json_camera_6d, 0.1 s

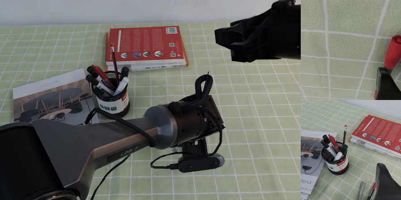R 116 -99 367, -53 -23 82, 81 -41 41, 25. L 76 76 594, 0 25 97, -99 10 -3, 22. Camera 558, -3 -62 -78
{"right": {"position": [0.116, -0.099, 0.367], "rotation": [-0.240, -0.883, -0.403, 0.814, -0.409, 0.412], "gripper": 0.025}, "left": {"position": [0.076, 0.076, 0.594], "rotation": [0.105, 0.964, -0.245, -0.994, 0.102, -0.027], "gripper": 0.022}}

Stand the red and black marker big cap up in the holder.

{"right": {"position": [0.116, -0.099, 0.367], "rotation": [-0.242, -0.883, -0.401, 0.814, -0.410, 0.412], "gripper": 0.025}, "left": {"position": [0.076, 0.081, 0.601], "rotation": [0.095, 0.966, -0.242, -0.995, 0.091, -0.029], "gripper": 0.022}}
